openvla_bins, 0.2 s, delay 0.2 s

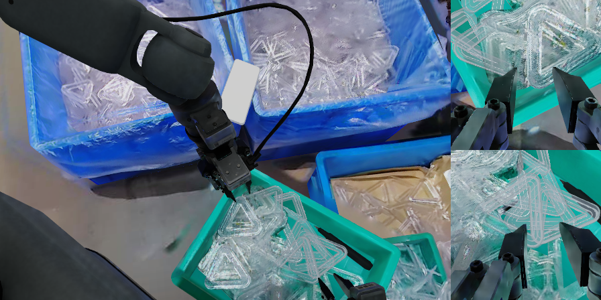R 181 228 637, -20 -29 93, 96 -24 13, 28. L 29 83 693, 32 67 67, -86 51 -10, 29. Camera 1208, 0 -38 -92

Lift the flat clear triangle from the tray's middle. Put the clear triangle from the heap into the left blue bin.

129 128 128 128 129 128 68 128 128 128 128 128 128 73
